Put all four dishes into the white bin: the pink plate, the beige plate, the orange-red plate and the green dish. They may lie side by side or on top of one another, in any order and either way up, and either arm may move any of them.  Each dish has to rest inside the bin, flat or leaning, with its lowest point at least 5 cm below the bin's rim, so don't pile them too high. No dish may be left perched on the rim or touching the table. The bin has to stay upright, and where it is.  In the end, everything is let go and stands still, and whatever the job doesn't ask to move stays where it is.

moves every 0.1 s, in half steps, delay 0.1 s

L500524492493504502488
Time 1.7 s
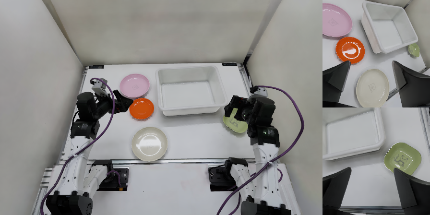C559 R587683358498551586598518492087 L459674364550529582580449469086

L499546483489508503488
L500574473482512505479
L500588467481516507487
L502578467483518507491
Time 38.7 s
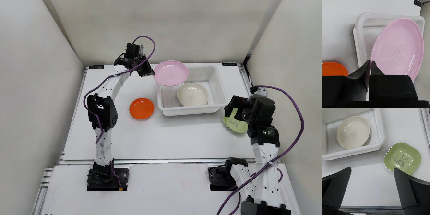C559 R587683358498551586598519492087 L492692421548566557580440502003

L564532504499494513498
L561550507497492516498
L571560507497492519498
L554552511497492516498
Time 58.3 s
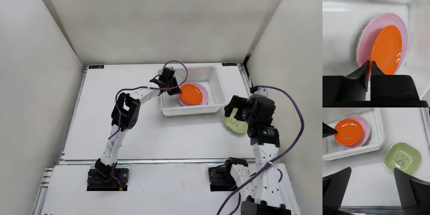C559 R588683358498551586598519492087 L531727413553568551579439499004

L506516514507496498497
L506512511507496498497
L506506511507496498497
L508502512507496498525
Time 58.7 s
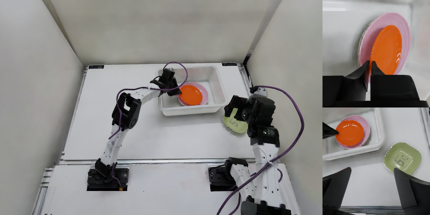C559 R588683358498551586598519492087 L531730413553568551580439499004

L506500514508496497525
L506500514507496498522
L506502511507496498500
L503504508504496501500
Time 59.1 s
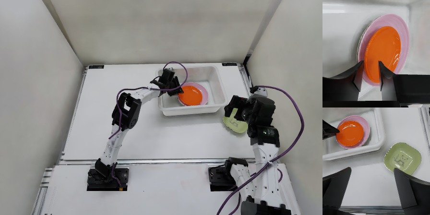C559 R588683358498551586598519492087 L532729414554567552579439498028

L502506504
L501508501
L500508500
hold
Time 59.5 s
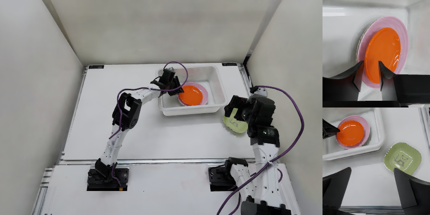C559 R588683358498551586598519492087 L532729415553566553579439497028

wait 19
L500496500
L500496500
L501496501
L501496501
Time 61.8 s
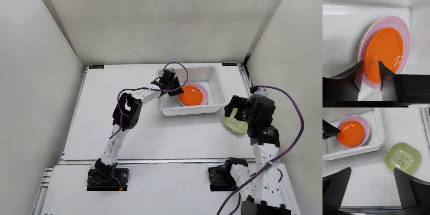C559 R588683358498551586598519492087 L532730415552567553579439498028

R501510499500494494492 L504470498501498501500
R503522497498488487492 L507446495500498503500
R504534496496480480486 L502420489500496506500
R505544494494474476491 L498398482502494507500
R505542497497474476494 L489398477502494507500
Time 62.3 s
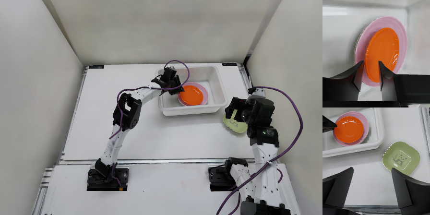C559 R588686357497553585599514495075 L533726415551568553580441499028

R504542498499470475492 L470388470503494505500
R501542499500468473492 L456378471506492503500
R503542500498468472494 L443376471506492503500
R503544500498466472491 L427394467504492501500
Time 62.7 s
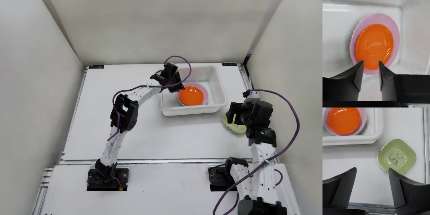C559 R589693356494556582600503506065 L531714411549569554582442500028

R504544498498466472492 L414424464500492503500
R504546498498466472494 L403450461496492504500
R501534501500474479500 L421472477496492504500
R500534503500474479491 L420476479497494503500
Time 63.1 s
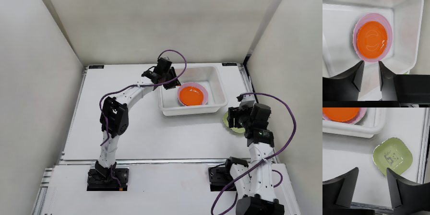C559 R591700355490559580598490519057 L522700406547567557581442502028

R501536501499472477491 L419476470499496501500
R503546500497470476494 L406476461497496500500
R503536500498476482500 L425470473
R503538500498476482492 L424468474505500497500
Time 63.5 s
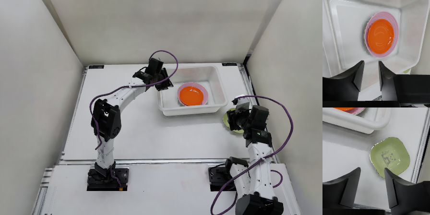C559 R592705355488561578594481529048 L511698403544569557581442507028

R503538500497474479492 L422484470505502497500
R503548500496470478494 L410502460503502497500
R501540499496476483500 L429496474
R501548499496472478492 L440488483508502494500
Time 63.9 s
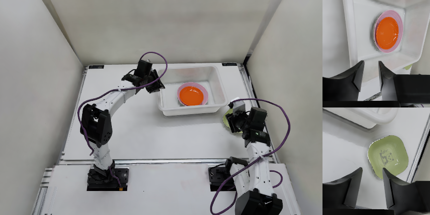C559 R593709355487564576589473537041 L502697398544570557581442509028

R503550500496468475492 L452490484510504495500
R501546499496470478494 L459500482507504495500
R503546500496470478500 L464500486507502498500
R501540501497472479500 L477494493508504497500
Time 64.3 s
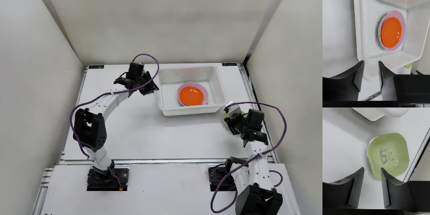C559 R594717354486568572580465549033 L493697395544569558579440511028

R501538501499474480500 L484494494508504497500
R500534500499476483500 L484494494507504498500
R500526500499482489500 L483494495507504498500
R500522500499484489500 L486494495506504500500
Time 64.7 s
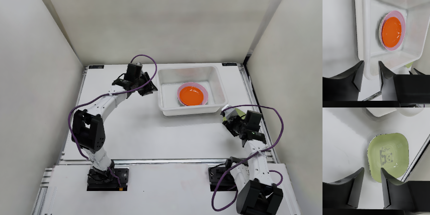C559 R595721354485570570571459557033 L492697395545568558579439510028

R500524500498484490500 L487494496506504500500
R499528499497484489500 L488494495506504500500
R497528497497486492500 L488494495506504500500
R497524497497488495500 L488496495506502500500
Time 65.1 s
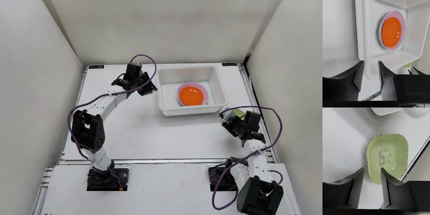C559 R596723355485571569565455561033 L491697395545567558579439510028

R500520497497490495500 L490494496
R498516496498492496500 L496496499
R497514495497494497500
R495514493
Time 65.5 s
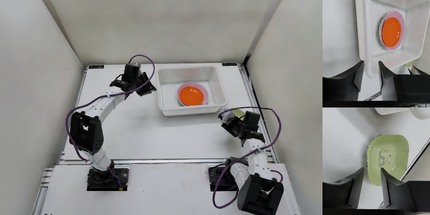C559 R596725355485572568561453564033 L490696394546566560578439508028

R495512493 L500504500
R497512495
R497510495
R497508497
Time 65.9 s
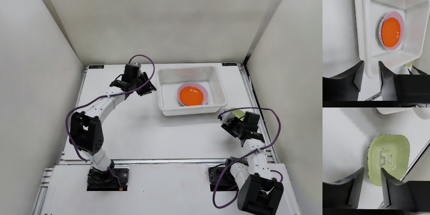C559 R596726355485572567560453564033 L490696394546565560578438507028

R497504497
hold
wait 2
R503528508
R508558515500502500500
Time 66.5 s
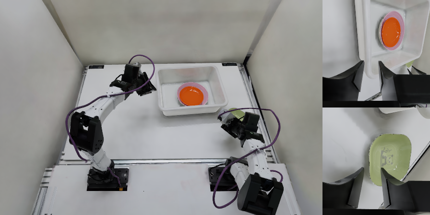C559 R596726354485573567560453565033 L490696394546565560578438507028

R508568518
R510548522
R514514532513502498500
R514490532515502498491
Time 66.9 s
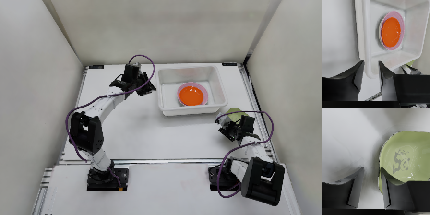C559 R596739354483577562561459568033 L490696394546565560578438507028

R511490523511502499491
R504490514507500498493
R500492508
R500494506
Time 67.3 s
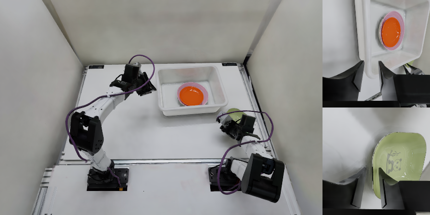C559 R598738357485574565561455565025 L490696394546565560578438507028

R502494504
R499496504501500501476
R497496503501500501476
R497496503501500501486
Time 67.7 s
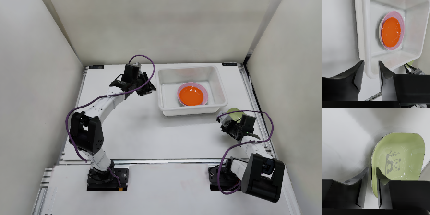C559 R598738357485574566561454565015 L490696394546565560578438507028

hold
hold
hold
R504484493500504503499
R509468490501508501499
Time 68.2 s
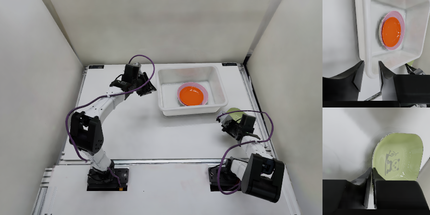C559 R598737358485573567560453565003 L490696394546566560579438507028

R516440485501514501499
R525414487504520498499
R524426494504516498499
R518456495501512499499
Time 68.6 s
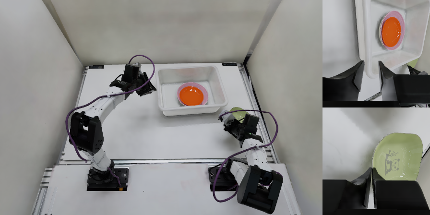C559 R599729356488571569564452560003 L490696394546566560579438507028

R512494489493508499499
R508504491493506499499
R510496501497506497499
R512490505501506496499
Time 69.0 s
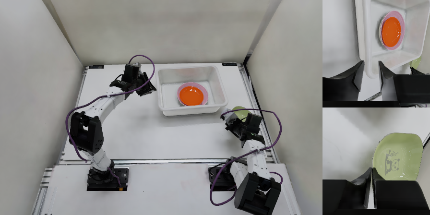C559 R600727354489571569565453559003 L490696394546566560579438507028

R512490508501504496499
R509488508
R507490507
R503494505
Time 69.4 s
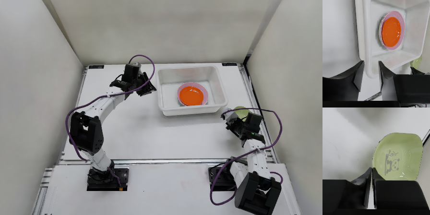C559 R601726354491572569566452558003 L490696394546566560579438507028

hold
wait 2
R503470500504506498499
R504444498504512498499
R497408500507518498499
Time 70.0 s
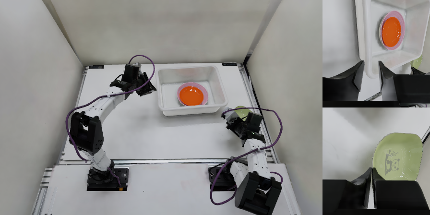C559 R602724355493572569567452557003 L490696394546566560579439507028

R489386501507522498499
R467384510500524500499
R454392518496528502499
R440412534490530502499
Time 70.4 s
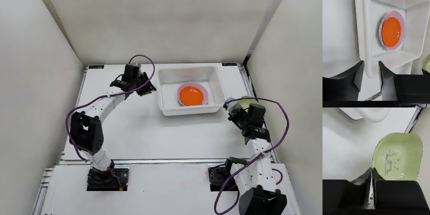C559 R598703359499565576568445548003 L490696394546566560579438507028

R436436547487532502499
R443466548486532501499
R453480546489530498499
R460488542491528498499
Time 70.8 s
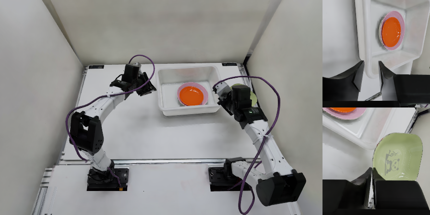C559 R584691369502568573572448547003 L490696394546566560579438507028

R476484527497524497499
R469488531499520499499
R462498536497516497499
R447502547496514499499
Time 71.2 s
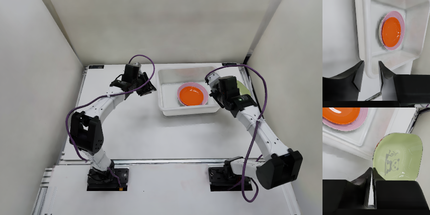C559 R577689376507570571576450542003 L490696394546566560579438507028

R459504536497510497499
R461510535497512497499
R459510533499512499499
R444512547499512499499
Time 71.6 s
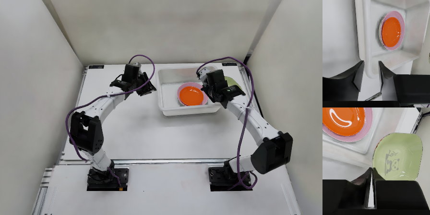C559 R569690383508572569577451541003 L490696394546566560579438507028

R457514536499510499499
R458522535497510500499
R458524535497510500499
R446526545499510501499
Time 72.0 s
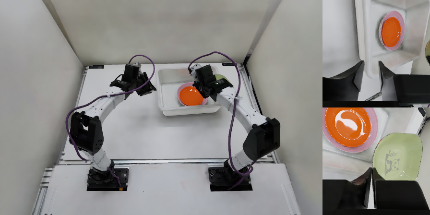C559 R560693391509573567579453540003 L490696394546566560579438507028

R455526532499508499499
R458536526499508499499
R458536529500508500499
R448538540500510503499
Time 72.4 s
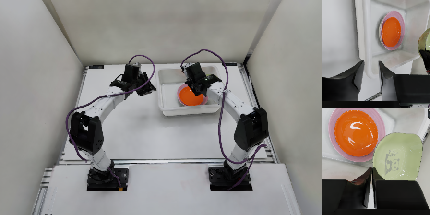C559 R552698396509575565580455540003 L490696394546566560579438507028

R457534534501508501499
R458544529500508503499
R457548524502508504499
R451552531505510507499
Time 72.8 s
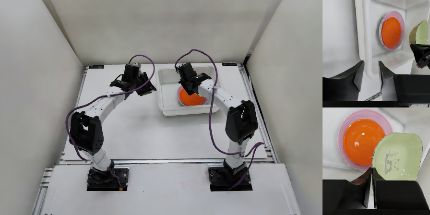C559 R544706401509577563582458540003 L490696394546566560579438507028

R459544525504508504499
R461552519503508505499
R467548516505508507499
R468544517506508508499
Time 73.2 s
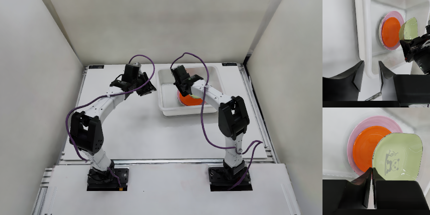C559 R538714404508578561583461539003 L490696394546566560579438507028

R474546511505506507499
R479544505503504503499
R486542501
R491540495500502500499
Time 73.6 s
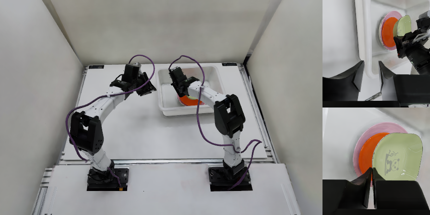C559 R534720407506577563586464535003 L490696394546566560579438507028

R498542490
R502542489
R502542489
R502542489
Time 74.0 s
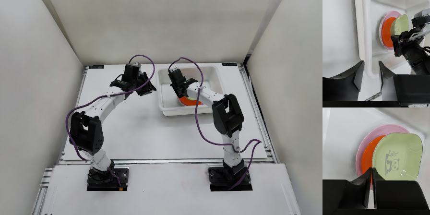C559 R533723408506577564587465535003 L490696394546566560579438507028

R504542487
R505540486
R505536486
R505530486
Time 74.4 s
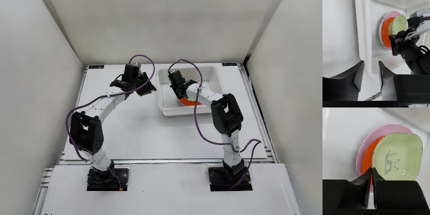C559 R533725408506577564587465534003 L490696394546566560579438507028

R505526486497502495527
R505524486497502495527
R505524486497502495523
R505522486497500495500
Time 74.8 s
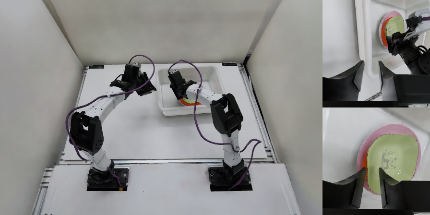C559 R533726408505577564587465534027 L490696394546566560578438507028

R507516490
R505508494
hold
hold
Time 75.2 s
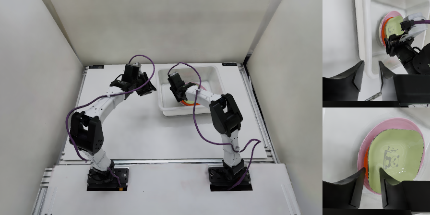C559 R533729406507577563587464535028 L490696394546566560578438507028

hold
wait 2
R492478500496502502500
R485458502493504502500
R481422494492506503500
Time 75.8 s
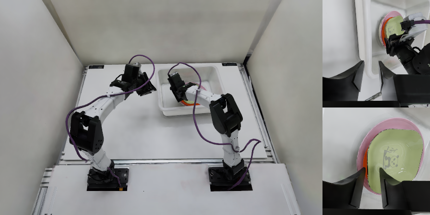C559 R533728406508577563587464534028 L490696394546566560578438507028

R482396484490506505500
R507390453490504502500
R532388429490504499500
R553388408493500499500
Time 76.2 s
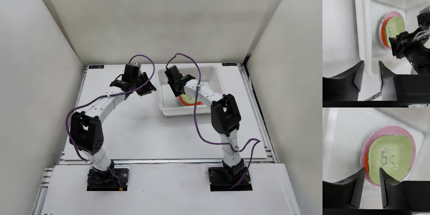C559 R530717406508579561588465533028 L490696394546566560578438507028

R561374402500500500500
R565376397504498501500
R563386400506496500500
R553412414
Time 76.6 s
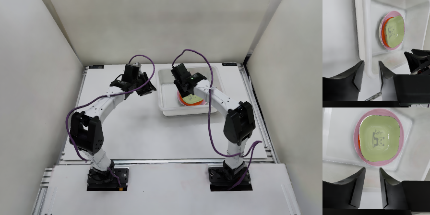C559 R538701393507578562588466533028 L490696394546566560578438507028

R546432428500496494500
R534456447498496493500
R528474460495496493500
R521484471497498495500
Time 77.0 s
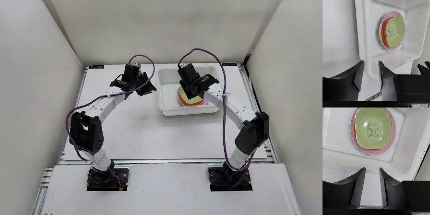C559 R543691385506577564588465533028 L490696394546566560578438507028

R517486478
R513484482
R512482484
R511480485
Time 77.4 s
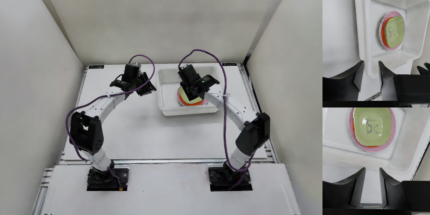C559 R544692384508577563587465533028 L490696394546566560578438507028

R512480487
R511480488
R508488491
R504496496
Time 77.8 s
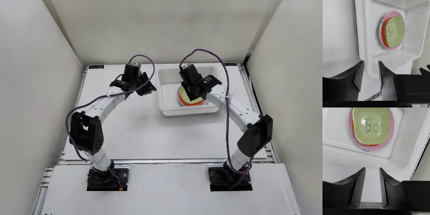C559 R544689382507577564587465533028 L490696394546566560578438507028

hold
R499504501
R497504503
R497502503
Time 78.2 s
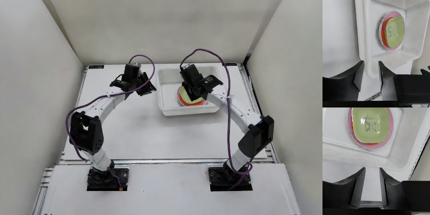C559 R545689381507577563587464534028 L490696394546566560578438507028

R497504503
R497502503
R497504503
R497504503
R497502503
R497502503
R497502503
R497502503
R497502503
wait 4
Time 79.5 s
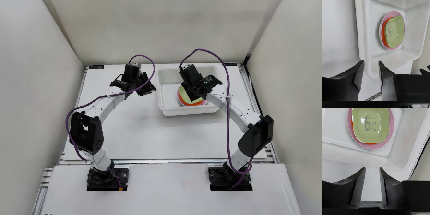C559 R545689381508577563587464534028 L490696394546566560578438507028

hold
hold
hold
hold
